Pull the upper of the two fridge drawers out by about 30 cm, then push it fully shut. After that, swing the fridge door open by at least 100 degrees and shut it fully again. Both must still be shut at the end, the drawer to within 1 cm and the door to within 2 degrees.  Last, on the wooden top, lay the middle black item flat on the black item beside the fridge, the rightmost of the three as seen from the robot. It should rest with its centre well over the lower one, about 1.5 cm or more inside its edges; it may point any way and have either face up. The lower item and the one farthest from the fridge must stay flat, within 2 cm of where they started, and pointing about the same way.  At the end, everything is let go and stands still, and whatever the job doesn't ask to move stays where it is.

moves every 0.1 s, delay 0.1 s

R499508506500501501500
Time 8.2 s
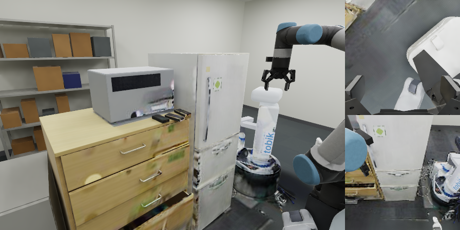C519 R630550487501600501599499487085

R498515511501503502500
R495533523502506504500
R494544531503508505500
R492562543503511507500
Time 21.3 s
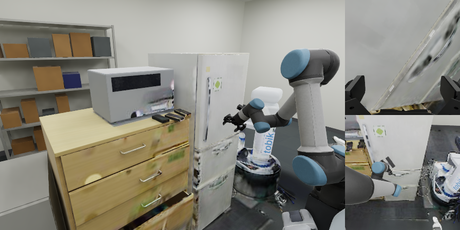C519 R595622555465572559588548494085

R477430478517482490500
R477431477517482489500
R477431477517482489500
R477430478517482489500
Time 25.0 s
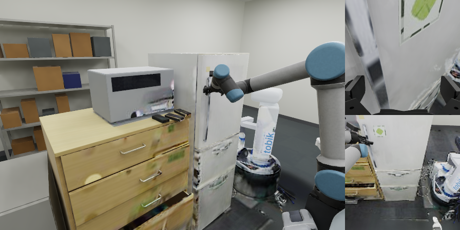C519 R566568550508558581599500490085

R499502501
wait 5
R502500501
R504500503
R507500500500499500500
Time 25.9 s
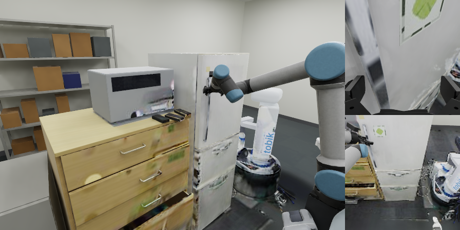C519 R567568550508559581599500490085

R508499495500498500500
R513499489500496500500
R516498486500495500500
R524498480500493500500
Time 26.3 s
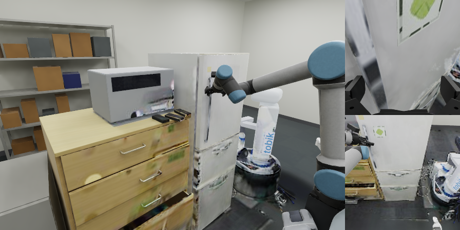C519 R570569548505559581600500494085

R529498476500491499500
R538498472500489499500
R542498471500487500500
R546497471500487500500
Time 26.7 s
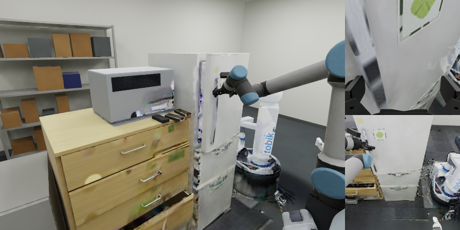C519 R582569539495559580600500507085

R546497473500487500500
R547497476501488500500
R547498478501488500500
R542498482501489500500
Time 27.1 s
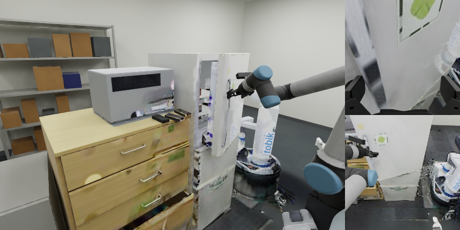C519 R598569530482559579597500523085

R536498486500490500500
R525499491500493500500
R519500493500496500500
R509500496
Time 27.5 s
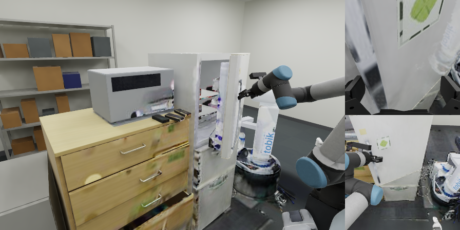C519 R608568527474559577595500532085

R505500497
hold
hold
hold
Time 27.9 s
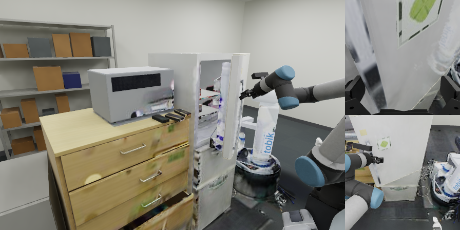C519 R609568526474559577595500532085

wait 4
R500501496
R500501492
R496492485
R492484480499502500500
R487465475496504499500
R484452473492507498500
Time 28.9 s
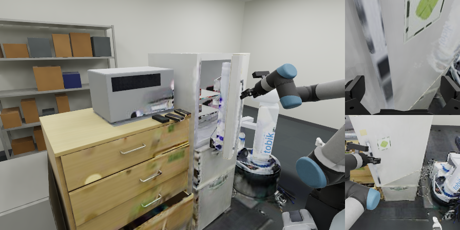C519 R607564519476561576595500530085

R478432479489507497500
R474425486488507497500
R470420500488506497500
R468422509489505498500
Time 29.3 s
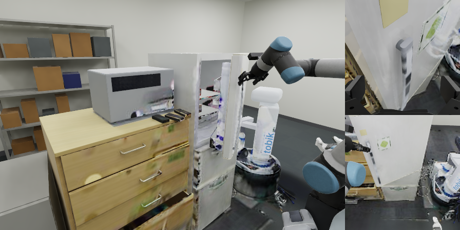C519 R599539514485572568598500522085

R470432516489507498500
R474441516490509499500
R483461516490518500500
R490474517491526500500
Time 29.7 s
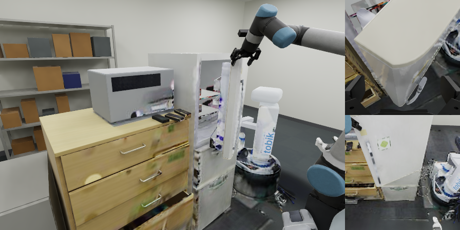C519 R591516519494581559599500510085

R500489515492528500500
R506493512494524500500
R521499503495513501500
R532500498495506501500
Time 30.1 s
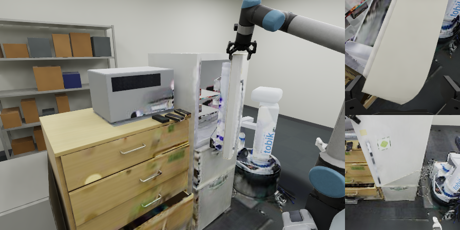C519 R593513523511585551598500480085

R551501488494498501500
R560500482493494501500
R573500479492491501500
R577499482492489501500
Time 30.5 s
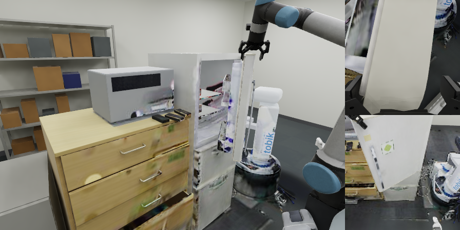C519 R613514517507590544599499486085

R582499487494488501500
R582500491495488501500
R582500497497487500500
R582500501498487500500
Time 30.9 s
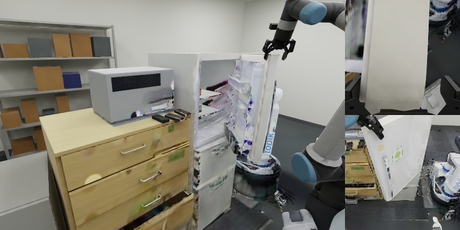C519 R643513513500593538600500501085

R581499507501485500500
R581499511502486501500
R579499517503485501500
R578500521504485501500
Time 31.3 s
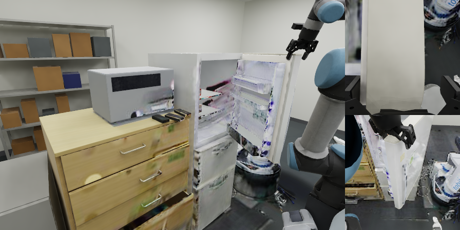C519 R672513517492592538598500519085

R576500527505484501500
R576499531506484501500
R573499537506485502500
R572499540507485503500
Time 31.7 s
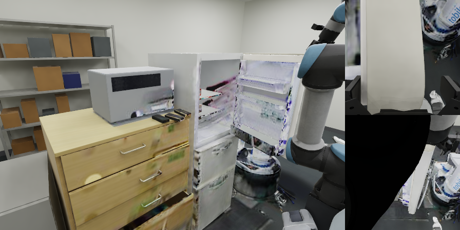C519 R699513527483589542592500538085

R566499544508486505500
R563499545509486505500
R553499544509488506500
R548500542509488505500
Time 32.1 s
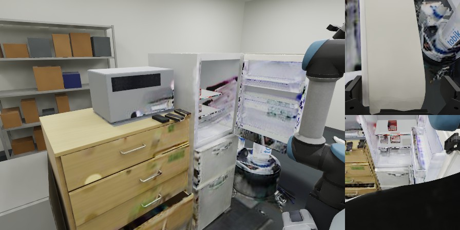C519 R721513542470583547584500554085

R538500537508490506500
R534500535507491505500
R527500530506493505500
R525500528505494504500
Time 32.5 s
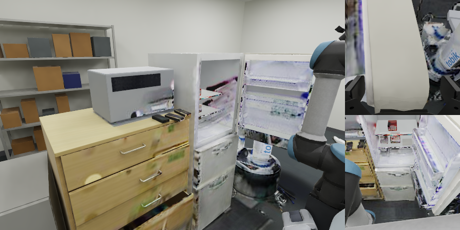C519 R733513554459576550578500563085

R519501523504495504500
R516501519504496504500
R509501511502498502500
R506500505
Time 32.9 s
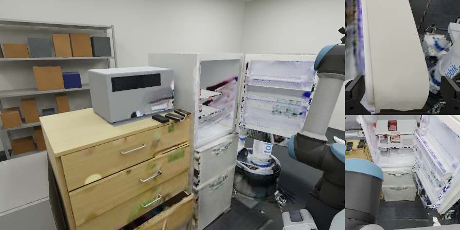C519 R738513561453572551574500567085

R502500502
R502501502
R501501502
R501501502
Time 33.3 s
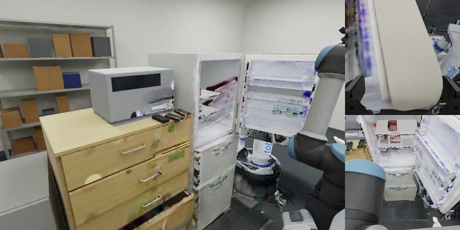C519 R739513561454572551574500567085

hold
hold
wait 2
R494500493
R489500485500501500500
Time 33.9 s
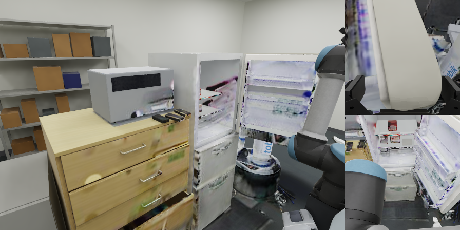C519 R739513561454572551574500567085

R476500470497504497500
R467499461495507495500
R453499451491511493500
R446499448490513492500
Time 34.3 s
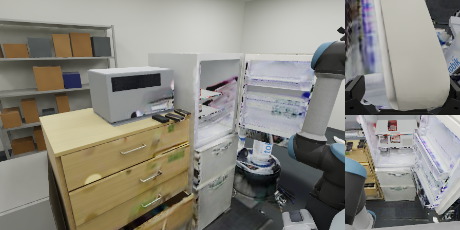C519 R728513549461577550579501561085

R438499447489514492500
R436499449489514492500
R431499454490515494500
R429499458491515495500
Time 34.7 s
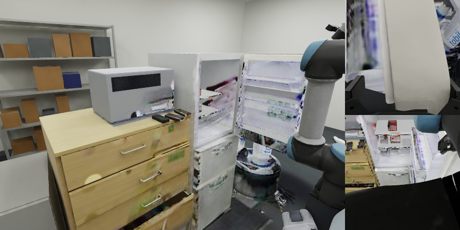C519 R706513531477587544589500546085

R426499463493515497500
R425499465494515497500
R423500470495516498500
R421500474495516498500
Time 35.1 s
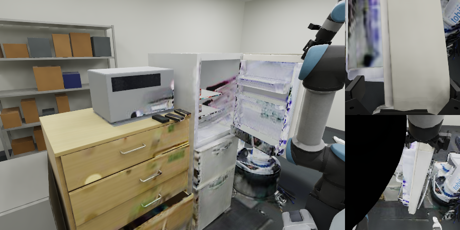C519 R680513519488591540596500528085

R420500480496515499500
R419500484497515499500
R418500490499515500500
R418501494500515500500
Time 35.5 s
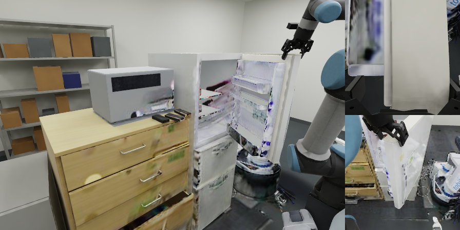C519 R651513514497593538600500509085

R418500500503514500500
R419500504505513500500
R421500509508511500500
R423500513508510499500
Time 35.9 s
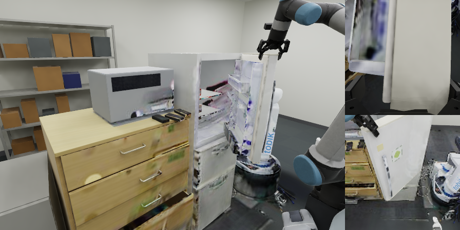C519 R621513515503591542600500492085

R426500516508506499500
R427499518508502499500
R432499519509494499500
R436499520510490499500
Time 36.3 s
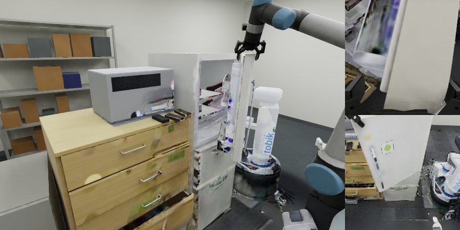C519 R595513522506586551599500489085

R443499520510486499500
R446499520510485500500
R451499521509485500500
R454500523508485501500
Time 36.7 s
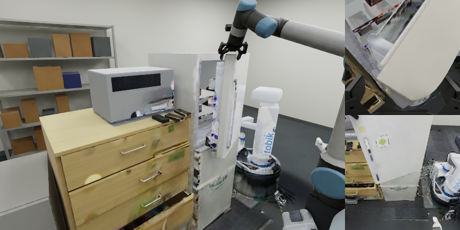C519 R575513529496579562600500507085

R458500524506487501500
R460500524506489501500
R464499524505493500500
R468500523504495500500
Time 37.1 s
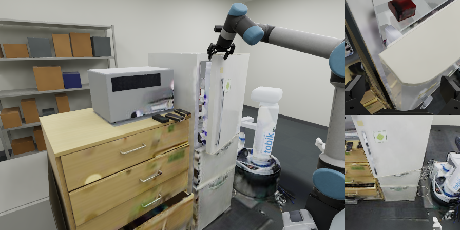C519 R560513538486574566598500521085

R473500522503498500500
R476500520
R480500518
R484499516501501500500
